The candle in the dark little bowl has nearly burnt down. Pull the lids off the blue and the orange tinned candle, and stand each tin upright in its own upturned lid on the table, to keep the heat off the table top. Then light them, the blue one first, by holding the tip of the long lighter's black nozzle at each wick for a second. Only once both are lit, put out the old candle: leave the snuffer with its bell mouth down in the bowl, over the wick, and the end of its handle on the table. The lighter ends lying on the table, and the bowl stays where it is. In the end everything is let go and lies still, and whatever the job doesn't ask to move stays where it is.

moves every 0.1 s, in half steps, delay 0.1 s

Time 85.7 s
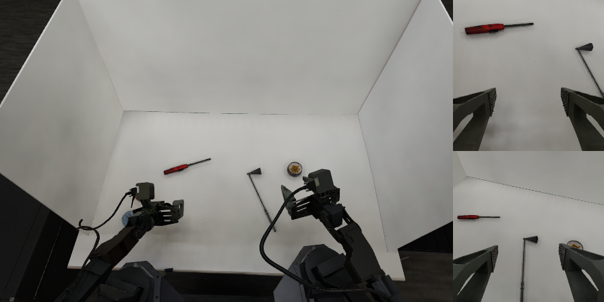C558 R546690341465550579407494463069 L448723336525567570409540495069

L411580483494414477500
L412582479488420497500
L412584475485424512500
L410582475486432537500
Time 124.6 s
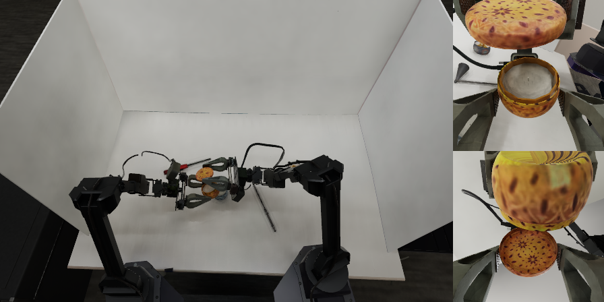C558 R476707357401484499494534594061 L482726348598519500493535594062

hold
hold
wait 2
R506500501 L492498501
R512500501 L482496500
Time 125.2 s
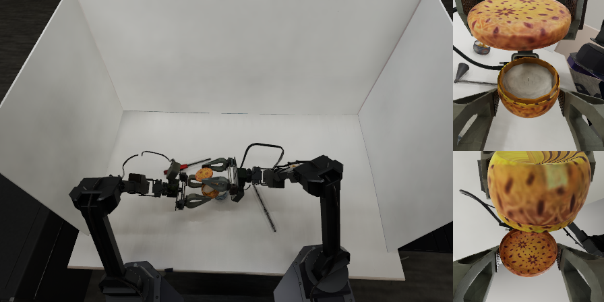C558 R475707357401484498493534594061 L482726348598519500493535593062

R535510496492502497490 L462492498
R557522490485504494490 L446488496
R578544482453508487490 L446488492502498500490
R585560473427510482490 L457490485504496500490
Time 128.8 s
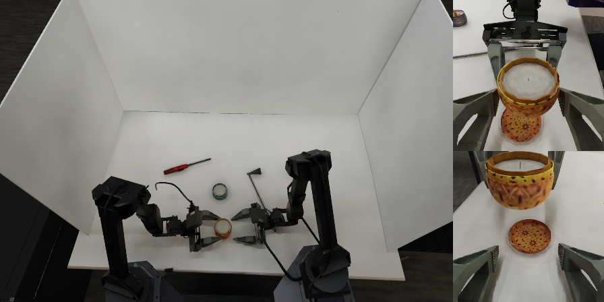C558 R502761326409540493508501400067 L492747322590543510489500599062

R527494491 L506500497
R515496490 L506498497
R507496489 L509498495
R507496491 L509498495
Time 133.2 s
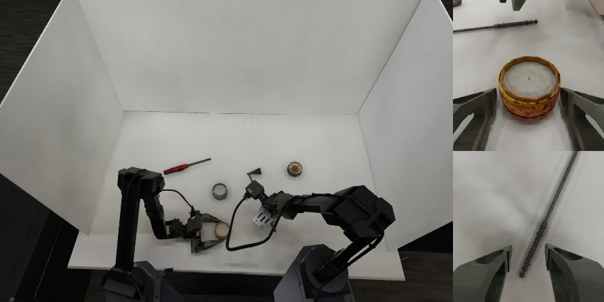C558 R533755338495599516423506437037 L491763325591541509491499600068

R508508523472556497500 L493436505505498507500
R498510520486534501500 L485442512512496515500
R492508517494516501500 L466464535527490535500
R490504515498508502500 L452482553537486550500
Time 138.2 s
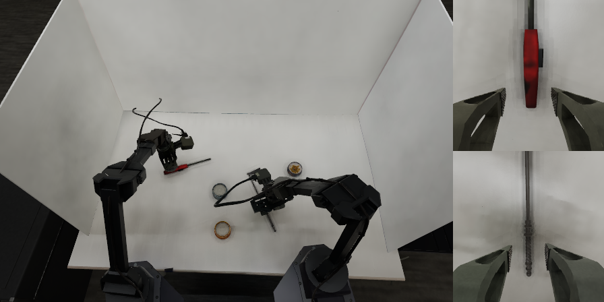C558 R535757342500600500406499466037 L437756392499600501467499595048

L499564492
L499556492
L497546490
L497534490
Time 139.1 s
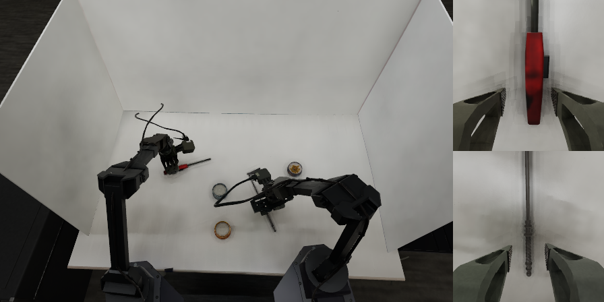C558 R535757342500600500406499466037 L437764392499600501468499595048

L499516492
L499510494
L498506496
L498504496
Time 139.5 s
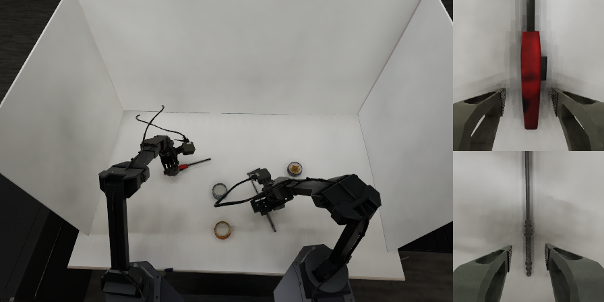C558 R535757342500600500406499466037 L437766391499600500468500595048

hold
hold
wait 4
L500500500500500500460
L500500500500500500460
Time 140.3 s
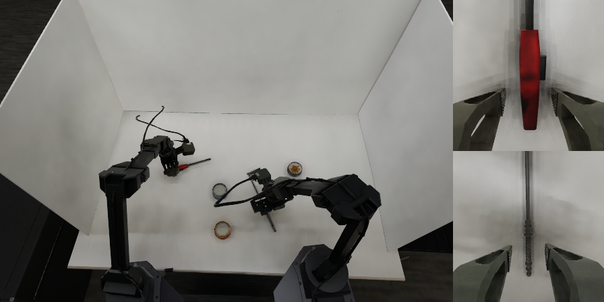C558 R535757342500600500406499466037 L437766391499600499467500595034

L500500500500500500472
L500500500500500500488
L500500500500500500488
L500500500500500500488
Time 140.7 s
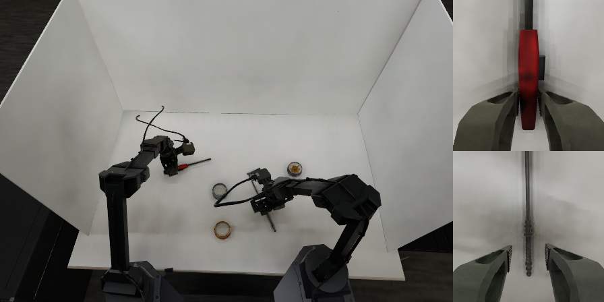C558 R535757342500600500406499466037 L437766391499600499467501595018

L500488500
L500476500
L503448492498500502490
L505418486498500504490
L516396465495498512490
L524394442490496517490
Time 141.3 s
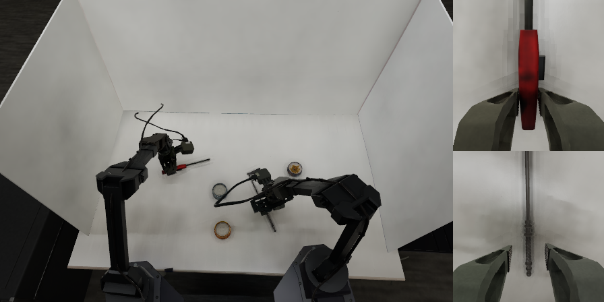C558 R535757342500600500406499466037 L436758387496600494466504594018

L537400417487498525490
L540408402485500531490
L541414394486502535490
L537416393490502537490
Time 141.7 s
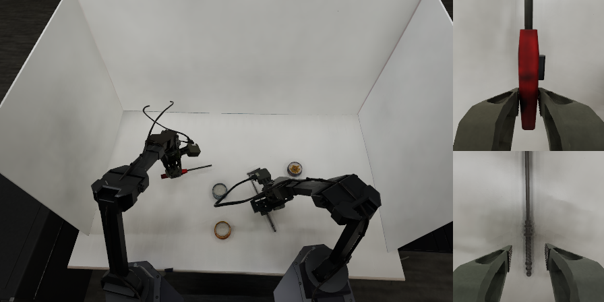C558 R535757342500600500406499466037 L441745373482597485463508593018

L535422399494506538490
L532428405496508538490
L528452428499508532490
L525468450501508524490
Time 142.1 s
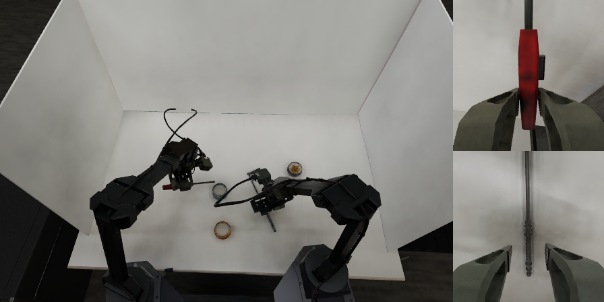C558 R535757342500600500406499466037 L448732353458589480465504593018

L517484474503504514490
L509492489503502506490
L504494498
L502494502
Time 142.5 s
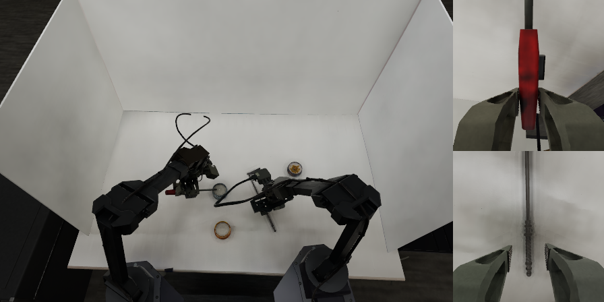C558 R535757342500600500406499466037 L449732350453586481466502594018

L502492502
L502494502
L502492502
L504494500
L504496500
hold
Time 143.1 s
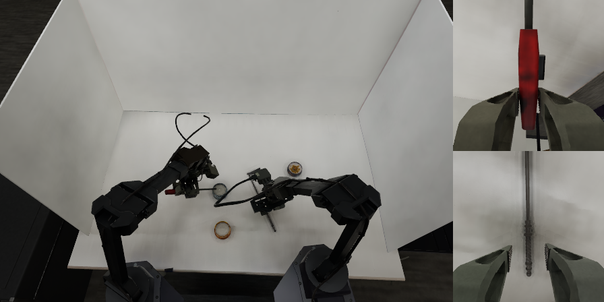C558 R535757342500600500406499466037 L449731350453586482466501594018

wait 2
L502504502
L506510503
L512520505
L515532506
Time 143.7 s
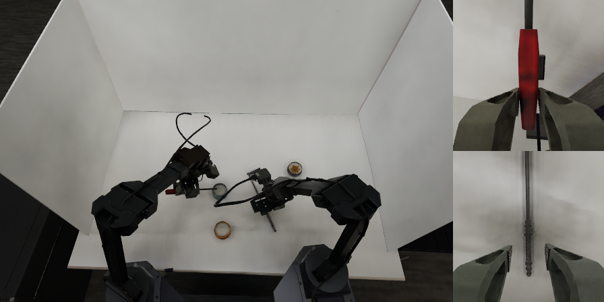C558 R535757342500600500406499466037 L450731350453587483466500594018

L515534506498502500490
L514530505
L510520505
L508512505
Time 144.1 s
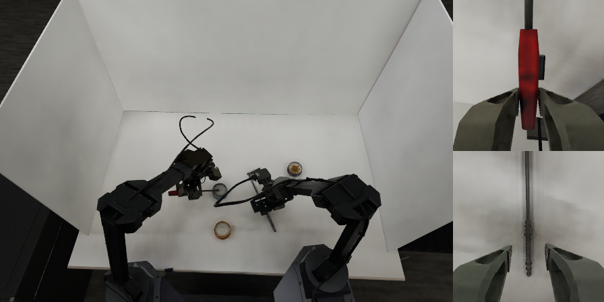C558 R535757342500600500406499466037 L452735351453587483467500595018

L504508504
L504508504
L504508504
L504508504
L504506504
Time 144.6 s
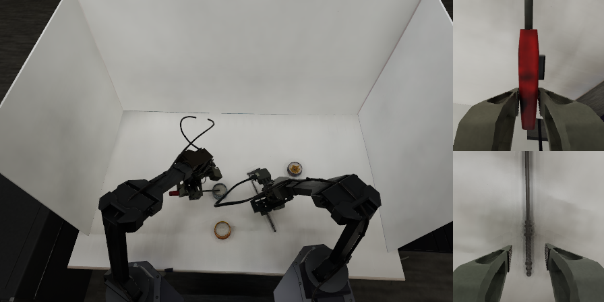C558 R535757342500600500406499466037 L452736351453587483467500595018

L502504502
hold
hold
hold
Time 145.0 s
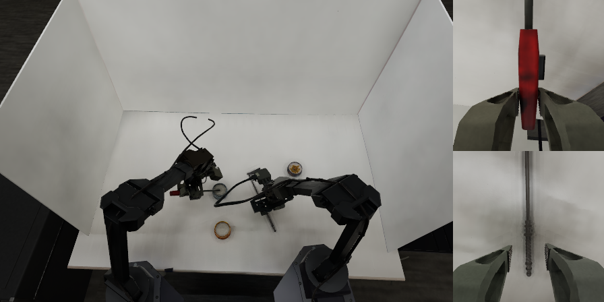C558 R535757342500600500406499466037 L452736351453587483467501594018

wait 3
R500506498 L496494498
R500512500 L494488497
R500532498 L488474485
R502548496 L483462470
R502550496 L485464436500496500490
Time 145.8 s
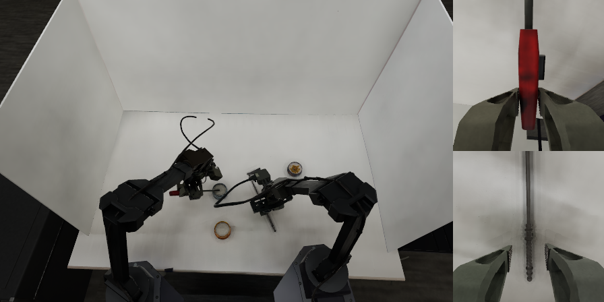C558 R535761342499600500406499467037 L451734350453587483467500594018

R504544496 L489472410
R505530494 L500484383498498502490
R504518496 L506494368
R505508494 L508500366
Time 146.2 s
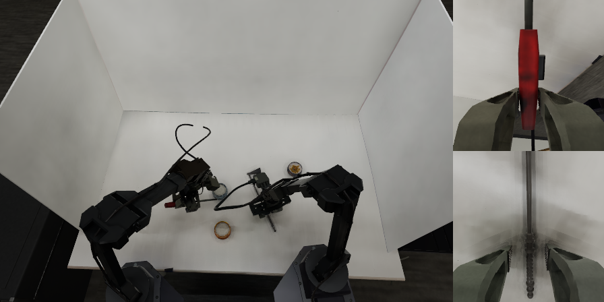C558 R535767342499600500406499466037 L451730332453586482464500593018

R504504496 L503502372500504500490
R505504494 L504510400500506500490
R504504496 L506516424500506502490
R505504494 L507526456
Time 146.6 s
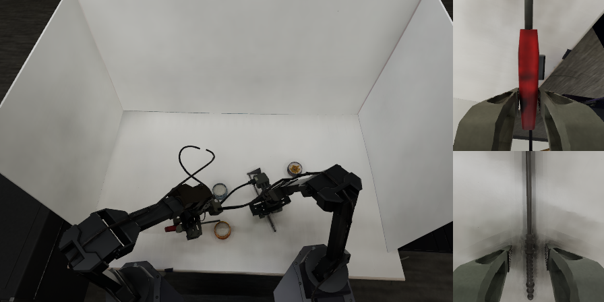C558 R535767342499600500406499467036 L453731316453587484466499594018

R504504496 L508530479
R504504496 L503528488
R504504496 L499524492
R504504496 L495514491
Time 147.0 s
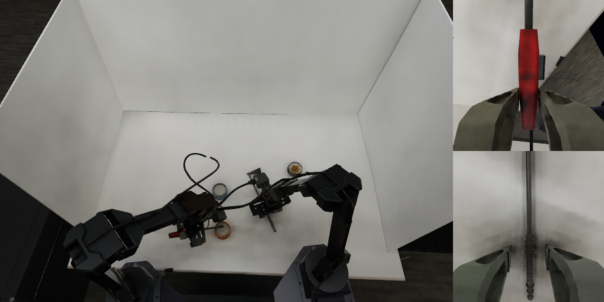C558 R535767342499600500406499467036 L456735313453587485467499594018

R504502496 L495508491
R504502496 L495506493
R504502496 L495506493
R502502498 L493504493
R502502498 L493504493
R502502498 L495504493
R504502496 L495504493
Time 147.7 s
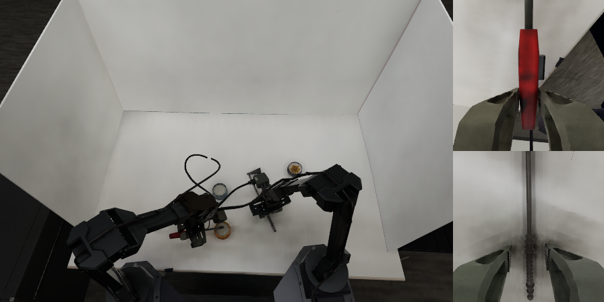C558 R535767342499600500406499467036 L456736313453587484467499594018

R504502496 L496502496
R502502498 L498502498
R502502498
R502502498
R504502496
R504502496
R502502498
R502502498
R504502498
R504502496
R504502496
R502502498
R502502498
R502502498
R504502496
R504502496500500500464 L494494497
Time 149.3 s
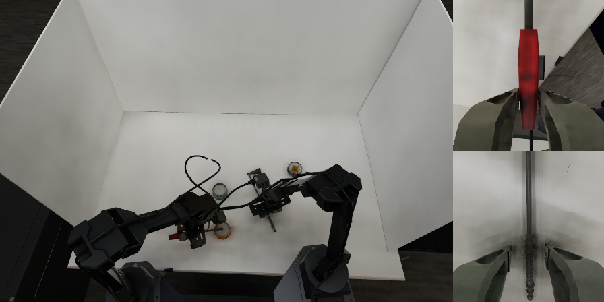C558 R535767342499600500406499467036 L456736312452586484467499594018

R502502498500500500464 L486488495
R502502496498500498478 L475476493500500496490
R504502496498500498493 L466470494501500492490
R504502496498500498493 L475490511504498478490
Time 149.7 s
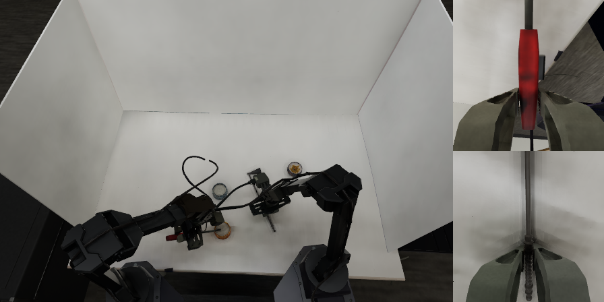C558 R535767343499600501406499467008 L452734311453587484468500595018

R505502494498498498493 L485516527505494468490
R505488494 L511554551511492457490
R505472494 L529580565515494451490
R498442498500502500493 L542596575519496454490
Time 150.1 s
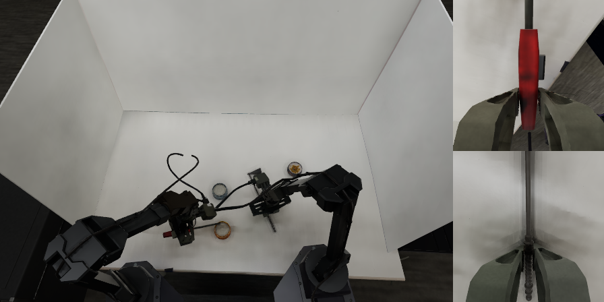C558 R536766341501600499406500466008 L452741318474596488466503594018

R494418501502506502493 L546602575518498458490
R479404506507524511493 L540592564517500468490
R465400510510542517493 L532580556517500474490
R444408512511564527493 L520564536512502483490
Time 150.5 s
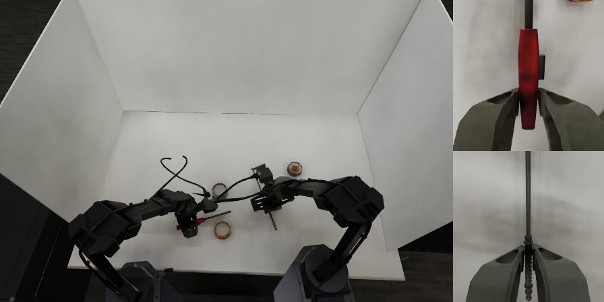C558 R534752342497600502402497481008 L460758329496600498467501594018

R430414515510580535493 L512554523507500491490
R422420516506588541493 L503542510
R418422518501588544493 L501532506
R422428518497582544493 L499520506
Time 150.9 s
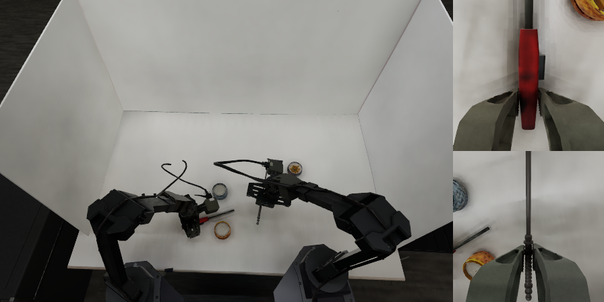C558 R524739343479597510410477536008 L461766331499600500467499595018

R426432518496574542493 L499510506
R442444518497552532493 L499504506
R454456513500532524493 L499504506
R469468511503514514493 L499504506502500498528
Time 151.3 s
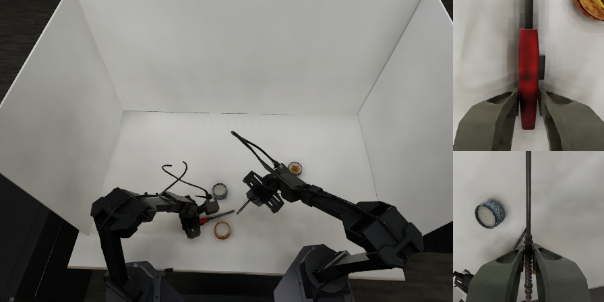C558 R516732344467593516433466566008 L461767331499600500467499595018

R477476510505504509493 L499504506502500498528
R483482510506500505493 L497498506502500498521
R483482510506498505493 L498490504500500500505
R485482508506496505493 L500464504
